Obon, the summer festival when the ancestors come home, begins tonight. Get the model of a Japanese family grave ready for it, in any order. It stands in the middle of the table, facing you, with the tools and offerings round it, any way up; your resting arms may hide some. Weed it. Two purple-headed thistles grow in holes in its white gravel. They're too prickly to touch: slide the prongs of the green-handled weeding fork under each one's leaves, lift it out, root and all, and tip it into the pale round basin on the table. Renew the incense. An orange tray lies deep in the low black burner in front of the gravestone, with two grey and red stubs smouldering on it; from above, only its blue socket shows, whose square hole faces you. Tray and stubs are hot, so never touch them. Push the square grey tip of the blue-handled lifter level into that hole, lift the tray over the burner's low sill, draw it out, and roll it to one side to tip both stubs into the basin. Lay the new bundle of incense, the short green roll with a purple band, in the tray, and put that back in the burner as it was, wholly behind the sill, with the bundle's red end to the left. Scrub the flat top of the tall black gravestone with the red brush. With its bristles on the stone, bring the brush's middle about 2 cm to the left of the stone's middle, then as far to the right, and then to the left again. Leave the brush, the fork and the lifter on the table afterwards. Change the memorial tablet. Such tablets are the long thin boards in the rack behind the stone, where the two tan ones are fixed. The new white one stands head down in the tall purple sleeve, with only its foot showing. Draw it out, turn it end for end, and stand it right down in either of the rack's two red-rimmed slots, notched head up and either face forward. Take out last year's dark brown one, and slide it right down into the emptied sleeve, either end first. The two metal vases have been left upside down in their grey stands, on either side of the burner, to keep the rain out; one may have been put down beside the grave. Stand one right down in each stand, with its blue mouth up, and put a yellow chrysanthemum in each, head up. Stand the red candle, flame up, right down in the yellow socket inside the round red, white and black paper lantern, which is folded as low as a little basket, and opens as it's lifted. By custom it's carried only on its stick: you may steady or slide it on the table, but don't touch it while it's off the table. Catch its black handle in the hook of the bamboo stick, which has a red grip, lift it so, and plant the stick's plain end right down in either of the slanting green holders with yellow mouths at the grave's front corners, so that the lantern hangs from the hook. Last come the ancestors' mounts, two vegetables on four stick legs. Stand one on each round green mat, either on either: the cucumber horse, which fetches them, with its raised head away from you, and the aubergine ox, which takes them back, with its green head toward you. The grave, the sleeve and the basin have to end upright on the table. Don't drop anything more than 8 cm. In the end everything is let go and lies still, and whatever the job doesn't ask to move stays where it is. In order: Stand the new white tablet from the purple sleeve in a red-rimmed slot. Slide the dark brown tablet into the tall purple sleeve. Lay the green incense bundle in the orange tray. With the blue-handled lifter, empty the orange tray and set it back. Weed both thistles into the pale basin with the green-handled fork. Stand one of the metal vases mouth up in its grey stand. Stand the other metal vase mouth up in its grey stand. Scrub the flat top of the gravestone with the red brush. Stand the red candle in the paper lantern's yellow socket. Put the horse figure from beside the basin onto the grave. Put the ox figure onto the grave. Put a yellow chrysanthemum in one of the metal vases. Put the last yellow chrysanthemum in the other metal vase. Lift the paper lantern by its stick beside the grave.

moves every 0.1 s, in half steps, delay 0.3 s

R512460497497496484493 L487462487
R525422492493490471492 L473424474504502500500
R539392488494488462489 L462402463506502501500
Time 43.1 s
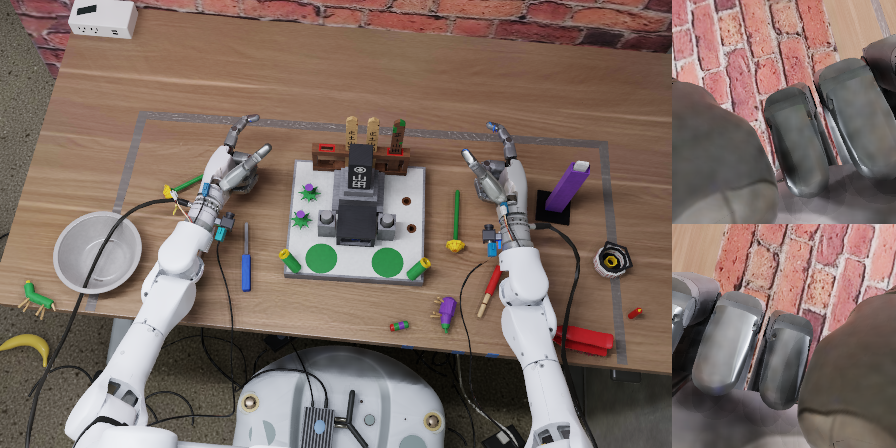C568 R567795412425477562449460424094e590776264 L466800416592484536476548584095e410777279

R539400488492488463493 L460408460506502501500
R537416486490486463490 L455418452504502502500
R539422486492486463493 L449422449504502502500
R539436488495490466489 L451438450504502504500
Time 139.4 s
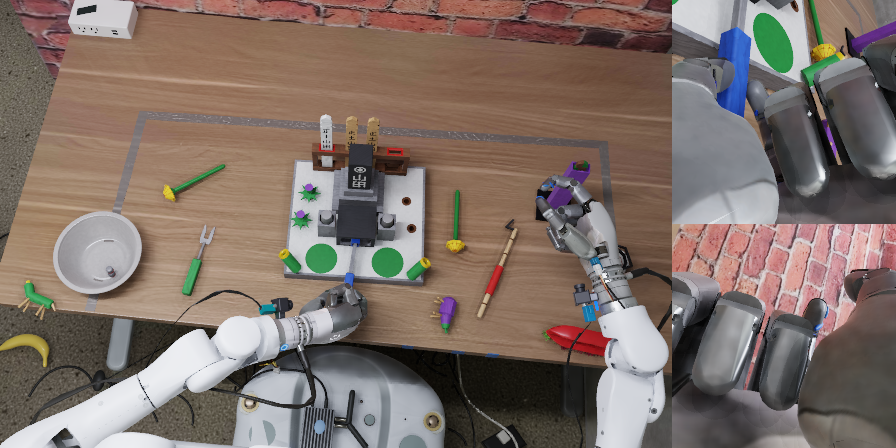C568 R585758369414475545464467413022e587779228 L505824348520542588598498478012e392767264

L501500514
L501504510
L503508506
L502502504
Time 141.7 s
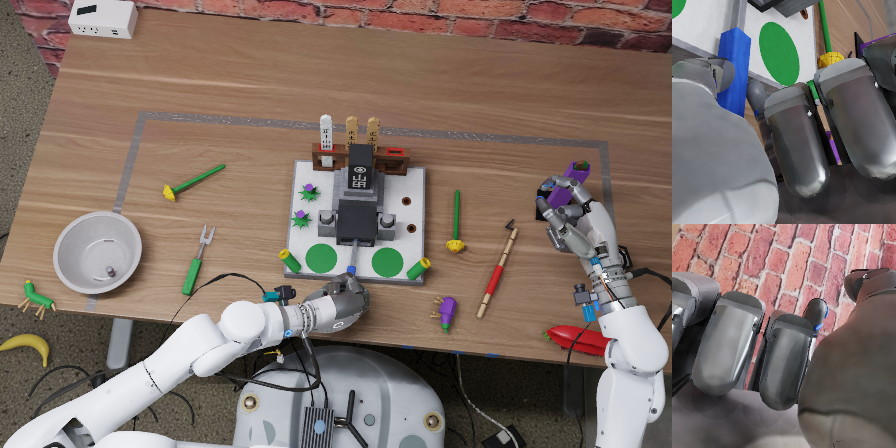C568 R585758369414475545464467413022e587779228 L506825351519548586598496481012e395769268

L495504488
L495504484
L494504480
L494504480
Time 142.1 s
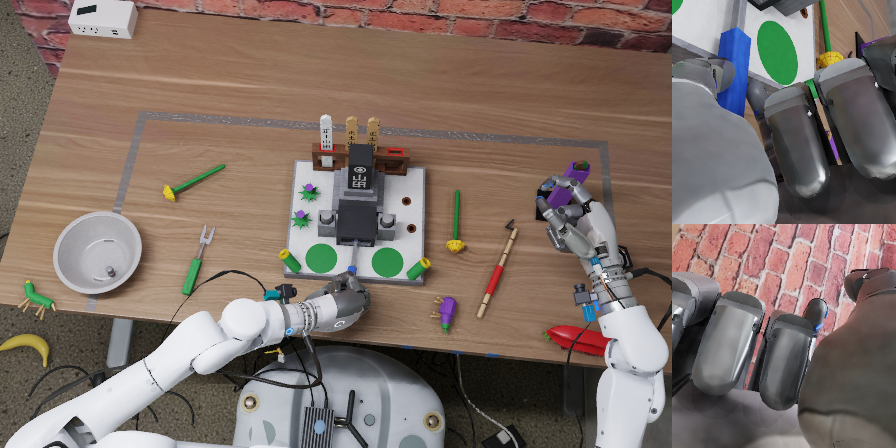C568 R585758369414475545464467413022e587779228 L506825350518549585598496481012e395769267

L494502476
L494502476
L494502478
L494502482
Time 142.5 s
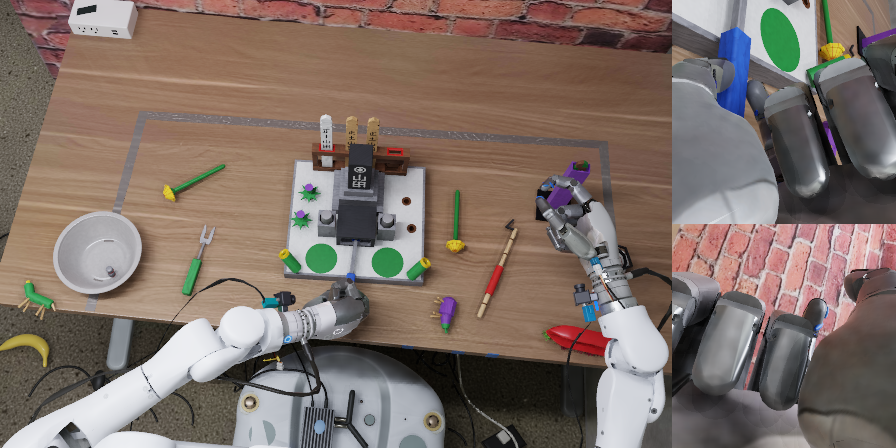C568 R585758369414475545464467413022e587779228 L506825346518550585598496481012e394769265

L495502484
L495502484
L495502484
L495500486
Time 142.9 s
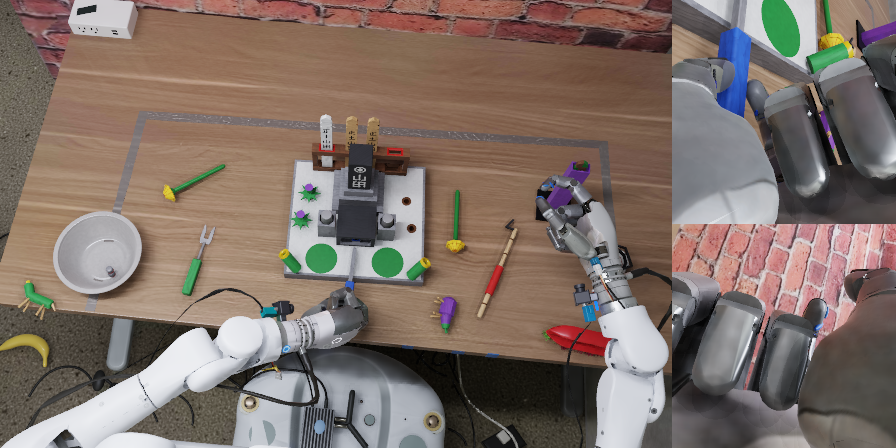C568 R585758369414475545464467413022e587779228 L505825342518550585598496481012e392767263

L495502492
L496502498
hold
hold
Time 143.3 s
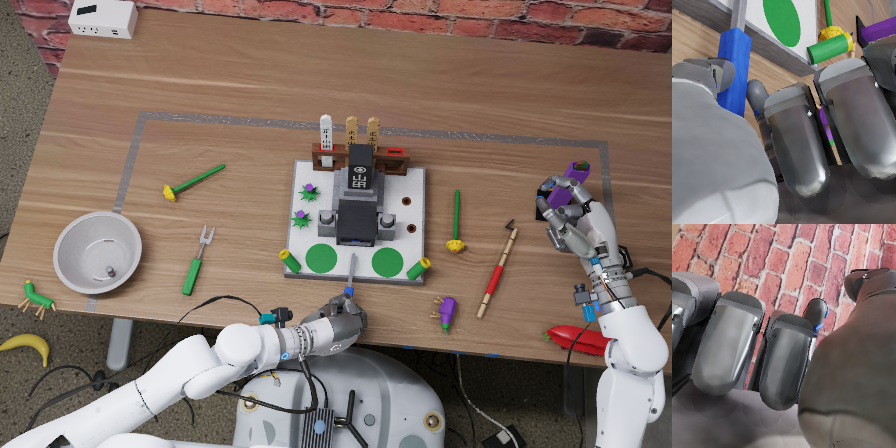C568 R585758369414475545464467413022e587779228 L505825340518550585598496481012e391766261

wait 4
L472486503502490500491
L446474503504482498491
L436466500504480496491
L455480496502486498491
L453480496502484498491
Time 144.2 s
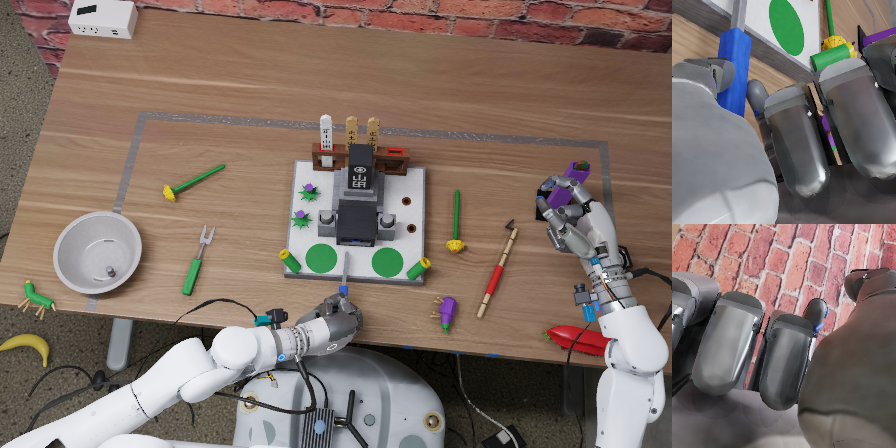C568 R585758369414475545464467413022e587779228 L498822341512548587599495489012e388763258

L443474497504478496491
L436470500504476496491
L433476496502474496491e475452464
L431476496502468498491e479456464
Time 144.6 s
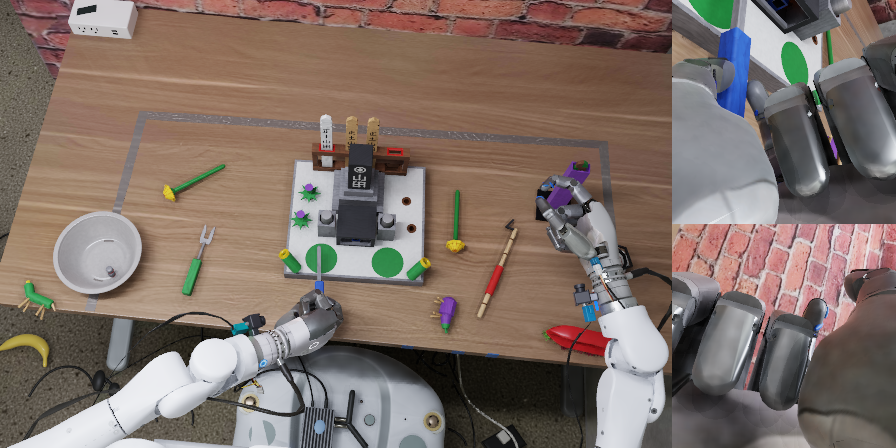C568 R585758369414475545464467413022e587779228 L488817342502545589600494501012e383757252

L449484495502476498491
L457488492500474498491
L445490497500466498491
L453492496500462496491
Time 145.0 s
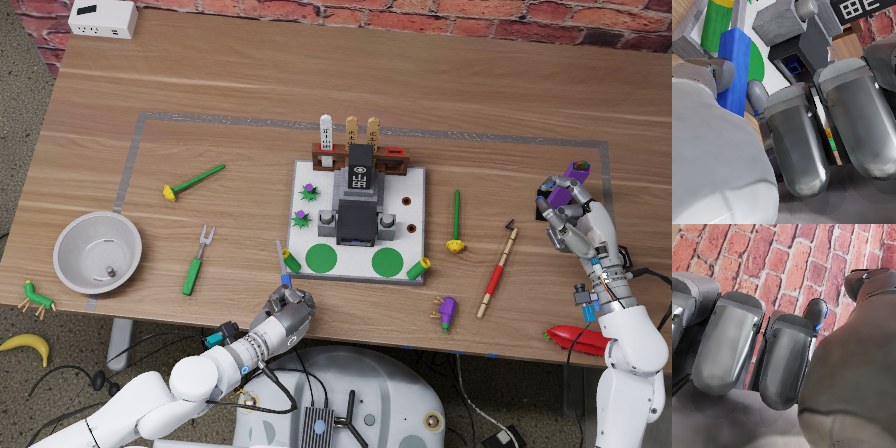C568 R585758369414475545464467413022e587779228 L476812342486544589598491520012e380750244

L461498496498460496491
L481510492496460496491
L493516493496462496491
L511522493496464496491
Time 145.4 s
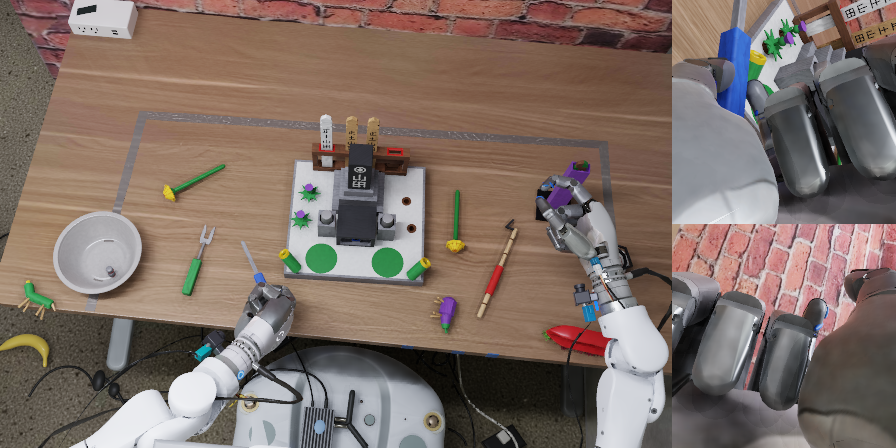C568 R585758369414475545464467413022e587779228 L464811342460544581587491548012e385755236

L522528496494462497491
L538540494492462497491
L550544495492464497491
L558548495492470497491
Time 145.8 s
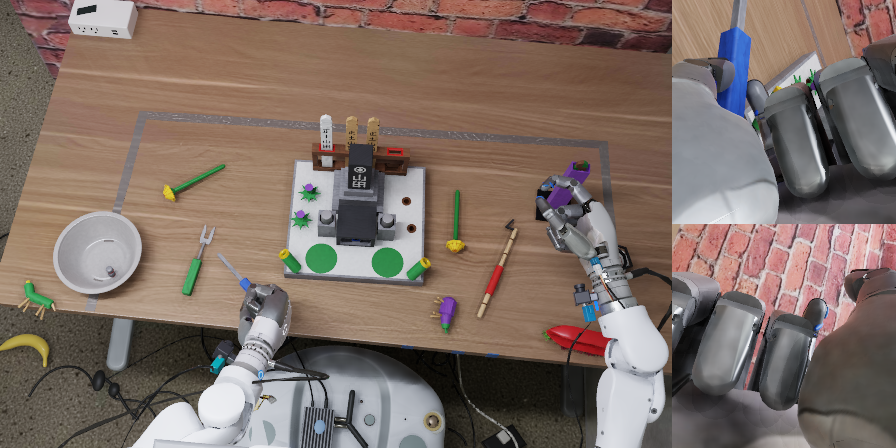C568 R585758369414475545464467413022e587779228 L463816342439546565570492571012e400769232

L556544497494476499491
L542534498496484498491
L530530497496490498491
L518528498498494500491
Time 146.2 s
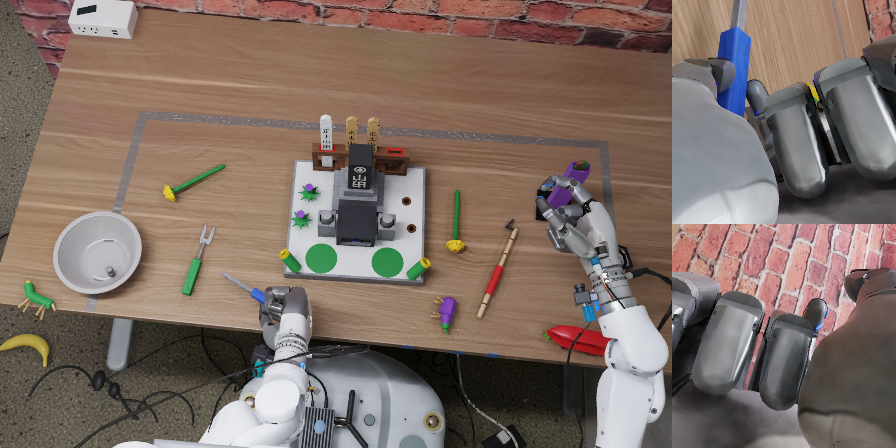C568 R585758369414475545464467413022e587779228 L470823341428548550554495584012e416780233

L516526500498496500491
L510522499
L506516501
L504514502
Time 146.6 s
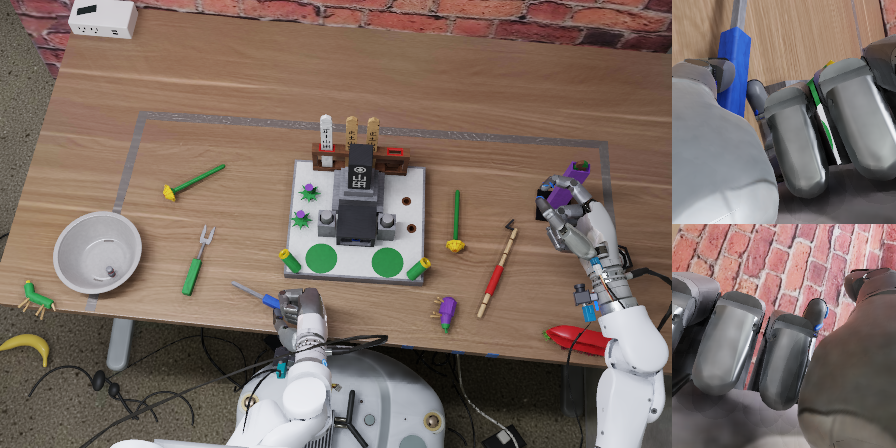C568 R585758369414475545464467413022e587779228 L474829341425549544549497587012e424783234

L506514501
L506516499
L506516499
L506510499
